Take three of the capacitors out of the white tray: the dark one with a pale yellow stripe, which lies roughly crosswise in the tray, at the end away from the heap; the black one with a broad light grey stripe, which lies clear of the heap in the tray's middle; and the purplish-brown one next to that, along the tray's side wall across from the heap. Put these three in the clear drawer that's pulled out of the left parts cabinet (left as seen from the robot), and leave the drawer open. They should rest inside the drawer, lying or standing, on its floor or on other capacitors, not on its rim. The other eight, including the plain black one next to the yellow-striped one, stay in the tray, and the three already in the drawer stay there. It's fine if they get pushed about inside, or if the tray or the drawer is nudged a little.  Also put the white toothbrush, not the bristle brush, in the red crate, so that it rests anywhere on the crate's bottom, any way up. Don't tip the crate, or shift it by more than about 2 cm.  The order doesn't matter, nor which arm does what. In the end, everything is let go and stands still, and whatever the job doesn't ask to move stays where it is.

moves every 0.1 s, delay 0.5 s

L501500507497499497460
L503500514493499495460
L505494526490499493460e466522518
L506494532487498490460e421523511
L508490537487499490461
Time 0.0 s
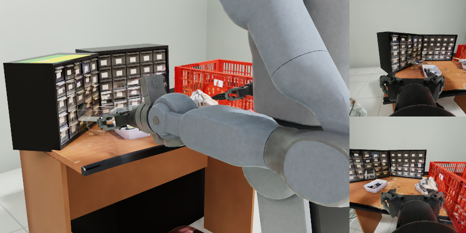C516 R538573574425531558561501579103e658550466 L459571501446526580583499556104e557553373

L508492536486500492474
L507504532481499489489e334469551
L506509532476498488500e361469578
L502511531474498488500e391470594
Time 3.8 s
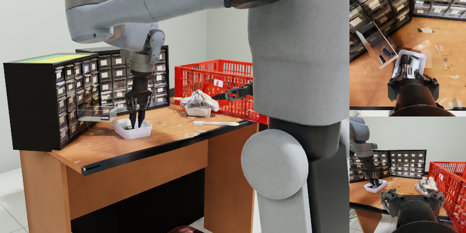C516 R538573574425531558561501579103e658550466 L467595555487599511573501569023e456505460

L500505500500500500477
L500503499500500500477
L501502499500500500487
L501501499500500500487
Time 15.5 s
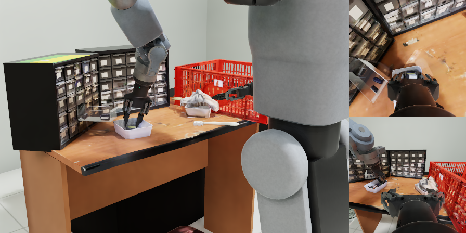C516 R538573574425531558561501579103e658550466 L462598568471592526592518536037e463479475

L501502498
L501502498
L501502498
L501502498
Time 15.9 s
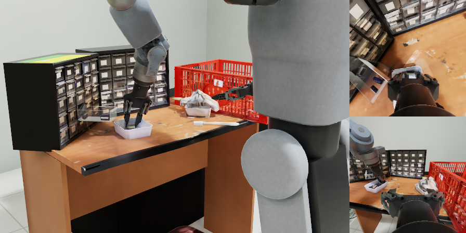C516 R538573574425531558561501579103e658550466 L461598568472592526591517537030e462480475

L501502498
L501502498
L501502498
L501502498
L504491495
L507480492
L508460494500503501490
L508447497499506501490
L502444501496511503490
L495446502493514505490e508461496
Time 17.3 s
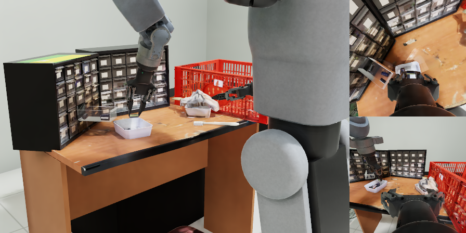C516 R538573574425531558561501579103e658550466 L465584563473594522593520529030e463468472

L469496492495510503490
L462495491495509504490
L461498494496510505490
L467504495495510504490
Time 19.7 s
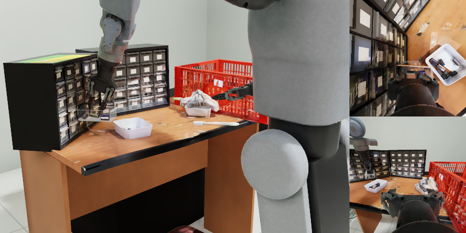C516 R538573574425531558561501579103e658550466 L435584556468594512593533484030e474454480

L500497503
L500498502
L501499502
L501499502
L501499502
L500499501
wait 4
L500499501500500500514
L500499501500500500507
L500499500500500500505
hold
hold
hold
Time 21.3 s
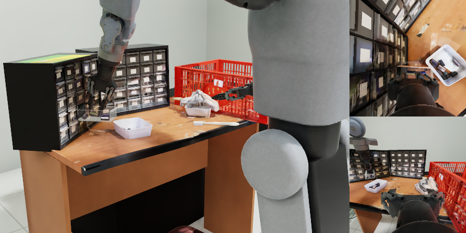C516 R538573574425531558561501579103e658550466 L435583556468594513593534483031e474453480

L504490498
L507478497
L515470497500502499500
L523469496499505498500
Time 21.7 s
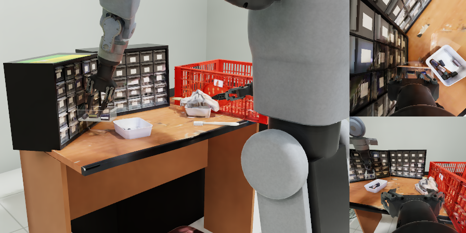C516 R538573574425531558561501579103e658550466 L435583556468594513593534483037e475452480

L529482497498511496500
L531493499497515495500
L533501498497516494500
L534500502498517494500
L534501501497517494500
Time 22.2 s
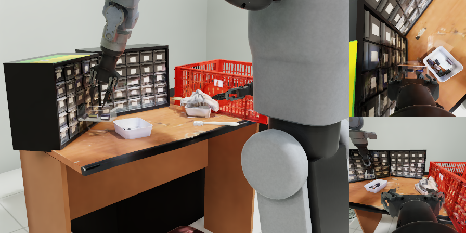C516 R538573574425531558561501579103e658550466 L439574556469594514593533481037e476446477

L533502501497517494500
L529506502498517494500e493507498
L525509501497517494500e488512498
L522517500497516493500
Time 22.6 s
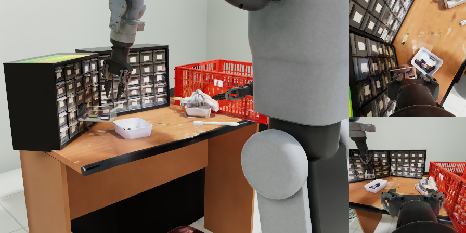C516 R538573574425531558561501579103e658550466 L452571555480597516588525460037e478440475

L518519503498515494500
L509514501499509497500e488518500
L503513500499506498500e484520497
L505514500499507497500
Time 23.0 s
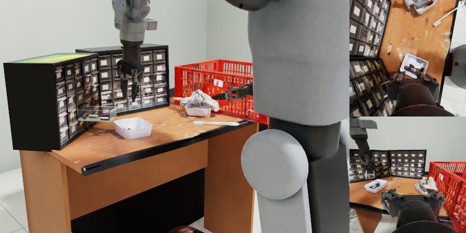C516 R538573574425531558561501579103e658550466 L465572556492598516576516437037e478441475

L506515501499507497500
L504512501499505498500e489519499
L500510500499504499500e486519496
L503508500499503497500
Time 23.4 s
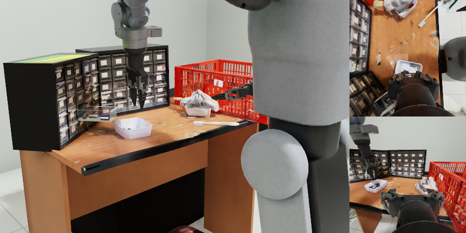C516 R538573574425531558561501579103e658550466 L470578556501599514564510424037e474447476

L503507501499503498500
L501508501500503499500
L502509500499504499500e490517496
L501507498499503499500e488518494
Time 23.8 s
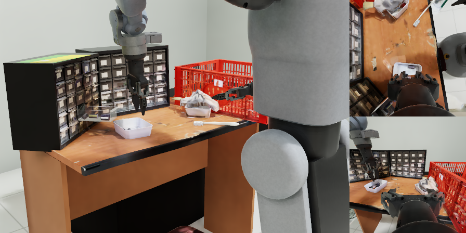C516 R538573574425531558561501579103e658550466 L472582556505599512557507418037e471453476

L502503501
hold
hold
hold
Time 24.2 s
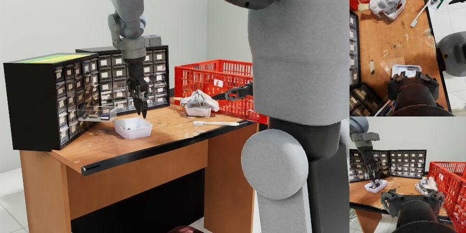C516 R538573574425531558561501579103e658550466 L473585556508599511552505415037e469457476

hold
hold
hold
hold
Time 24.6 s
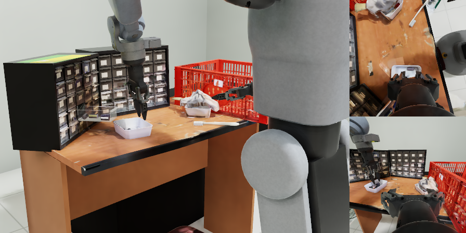C516 R538573574425531558561501579103e658550466 L473586556509599510551504414037e466462474

L500509499
L501518499500499500500
L501514499
L500512499e494516498
L499511502e493518497
L503513500
L501507501
L499506502
L500506502
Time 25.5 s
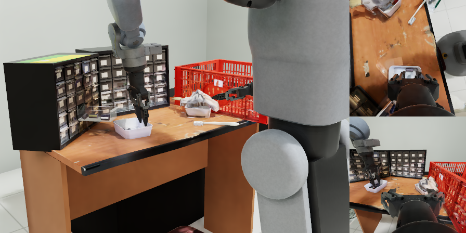C516 R538573574425531558561501579103e658550466 L474591556509599510551504414037e465465475

L501508501e496512498
L501508501e495513497
L501508500
L500504501
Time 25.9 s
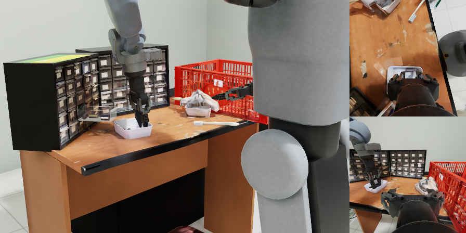C516 R538573574425531558561501579103e658550466 L474595556510599510552504415037e464470475

L499501501500499500463
L500501500500500500463
L500501500500500500474
L500501500500500500474
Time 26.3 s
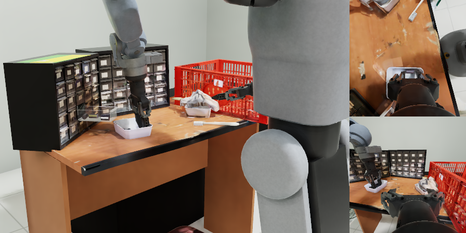C516 R538573574425531558561501579103e658550466 L474598557509599510552504414037e463474474

L500501500500500500474
hold
hold
hold
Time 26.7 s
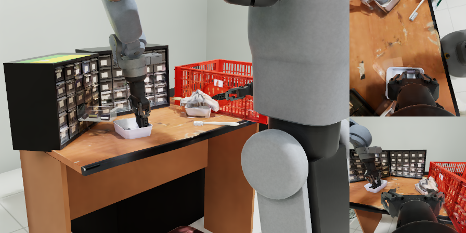C516 R538573574425531558561501579103e658550466 L474599557510599510552504415027e463474474

hold
L499489498
L498477497
L493460497501497502490
L492451498501494503490
L491451500502490506490e495471481
L490454500503486508490e497473482
L485464497503485508490
L478472496503485509490
L470485494503485508490
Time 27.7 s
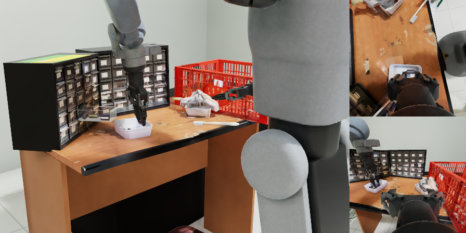C516 R538573574425531558561501579103e658550466 L473589555508599510555504417027e462467471

L462491492502487509490
L469497492501490506490e514481505
L472498493501491506490e514484507
L466497494502489508490
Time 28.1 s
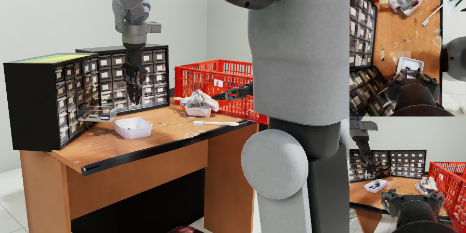C516 R538573574425531558561501579103e658550466 L467573555494599514570514430027e462457465

L469498494501490507490
L473503495501490506490e511495510
L471505497502489507490
L479503497501493504490
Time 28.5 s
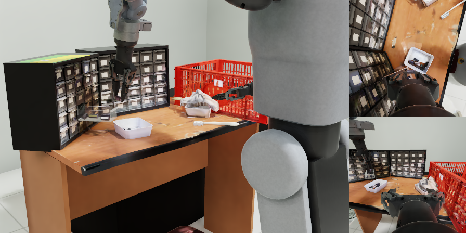C516 R538573574425531558561501579103e658550466 L455570553482597515580523445027e468446467

L487509499
L489513501e506505511
L490514500e507505512
L492508501
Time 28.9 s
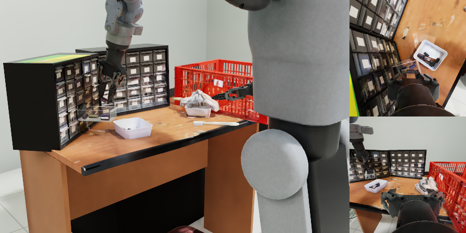C516 R538573574425531558561501579103e658550466 L443572551471595514585532458027e471444470

L493507501
L496507501
L496506501
L496506501
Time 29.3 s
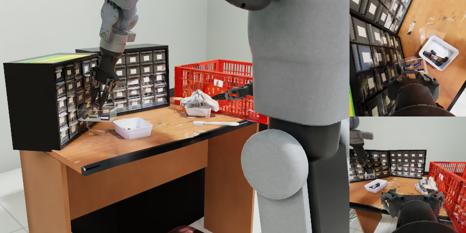C516 R538573574425531558561501579103e658550466 L438576551469594513586534462027e472446473

L496506501
L497506501e503503505
L497504500e504501505
L498501499
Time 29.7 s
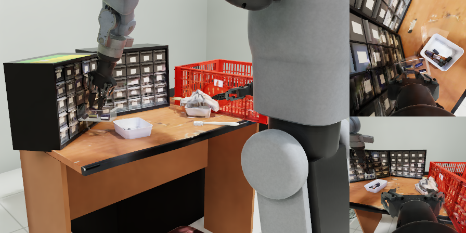C516 R538573574425531558561501579103e658550466 L436580551469594513586534462027e473449475

L498500498
L498500498
L499500498
L499500498
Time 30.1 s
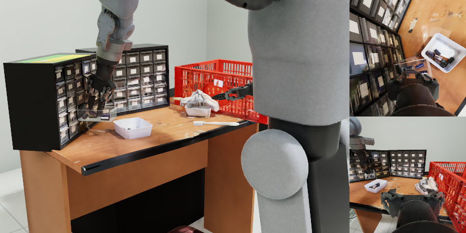C516 R538573574425531558561501579103e658550466 L435582552469594513586534462027e473451477

L499500498
hold
L499500498
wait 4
L500500499500500501514
L500501499500500500508
L500501499500500500506
L501502498
L501502498
L501502498
R500502501499499497460 L505493496
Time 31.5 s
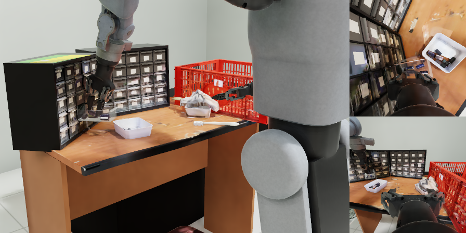C516 R538573574425531558561501579103e658550466 L434582552468594514586535462028e473451477

R500503502497497493460 L508483495
R499500504497495491460e515501536 L511475490
R499499506497495490460e516501543 L514471486502499499500
R499500504498495492462 L513477488
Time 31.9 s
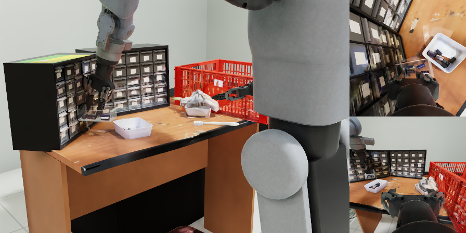C516 R538573574425531558561501579103e659550466 L434582552468594514586535462034e474450477

R498499504498496492475 L513485483504499500500
R500503504496495490490 L515490476507499500500
R498498505497495492500e513493551 L515493473506499499500
R499500506497496491500e536460596 L517494473505499499500e502480477
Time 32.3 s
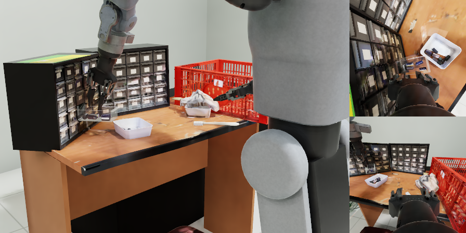C516 R538575574426542553558499582055e661551474 L437575548468594513586535463034e474444473

R499504503497494488500 L515493472506498500500e503480476
R501504504498494489500e516448588 L512494475505498500500
R501504506497494488500e502443582 L512496480504499500500
R501507506495493485500 L510494483505499500500
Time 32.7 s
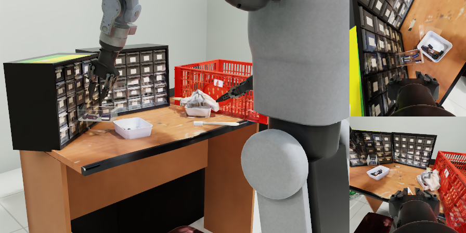C516 R538577576430555545552496586024e664550490 L440569539467593518587537468034e472435462

R501504511497492485500 L507496491503500499500
R501505511496493485500 L503498499e508493503
R502505512496494484500e467433557 L501497506e510494508
R503504514496493483500e459427552 L500496505
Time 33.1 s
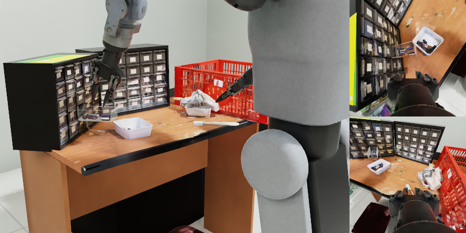C516 R538578577436567536545495589024e673531527 L445567527466591523588539473034e472429453

R507505517495493481500e450416550 L500497505
R511506522494492477500e437399548 L501497506
R515505528494492475500e423386544 L501497506
R521503536495493472500e415379536 L501497506
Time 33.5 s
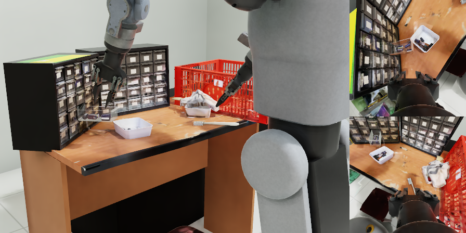C516 R537582577447582524534495594024e666508554 L447567522467591525588539474034e473426449

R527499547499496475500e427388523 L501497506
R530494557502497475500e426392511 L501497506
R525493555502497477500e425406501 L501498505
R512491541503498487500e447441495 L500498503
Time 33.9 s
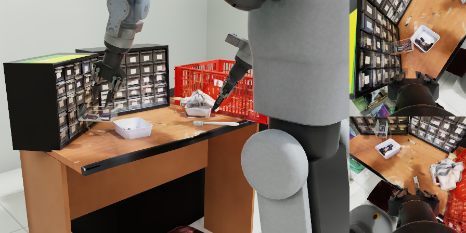C516 R532585573455589511523500597024e652493567 L447567522467591525588539474034e474426450

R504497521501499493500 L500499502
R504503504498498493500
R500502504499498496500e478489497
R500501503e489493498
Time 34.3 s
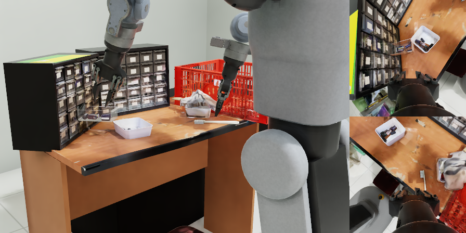C516 R536588577479598500513503599024e629467576 L447566523467591525588540474034e474426450

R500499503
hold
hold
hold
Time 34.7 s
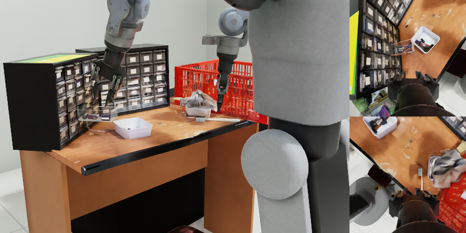C516 R538587584491600499510502599024e614453575 L447566523467591525588540475034e474426450

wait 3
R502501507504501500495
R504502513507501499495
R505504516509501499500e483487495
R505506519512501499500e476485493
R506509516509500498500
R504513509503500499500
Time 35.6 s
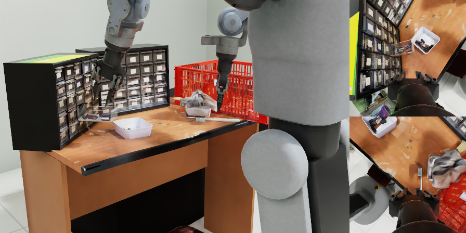C516 R538587585492600501510500599023e611451574 L447566524467591526588540474034e474426450

R502516507e477499498
R501516505e472496496
R501512504
R502509502
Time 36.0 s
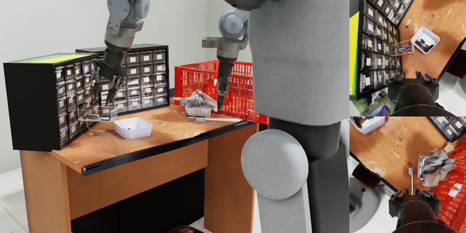C516 R539588593493599515512486598019e605448573 L447566524467591526588540474034e474426450

R501508500e484498497
R500508501e480497495
R501507502
R501508502
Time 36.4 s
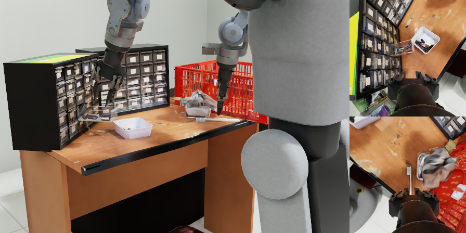C516 R539594595493598517512484598019e597447572 L447566524467591526588540474034e474426450

R501509500
R500506500e488500497
R500503500501500499480e489498496
R501501501501500499480
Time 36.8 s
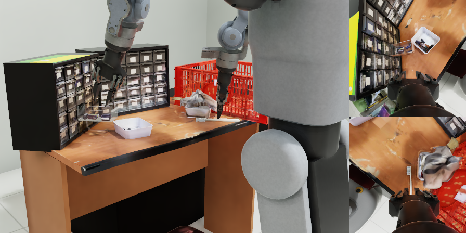C516 R539597596493598517512484598019e592447571 L447566524467591526588540474034e474426450

R500500500500500500490
R500500499499500500495
R500500499500500500495
R500500500500500500495
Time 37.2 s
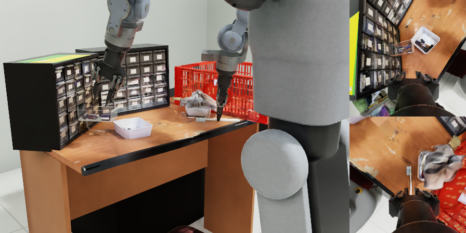C516 R539599596494598517513484598015e589448571 L447566524467591526588540474034e474426450

hold
hold
hold
hold
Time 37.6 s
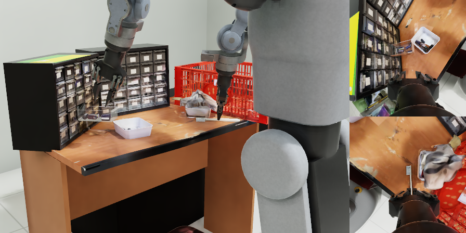C516 R539599596494598517512484598005e589448570 L447566524467591526588540474034e474426450

R499488500
R499476499
R498459500501501501495
R500450498
R499444500501504503495e519458475
R500443502501508505495e520458472
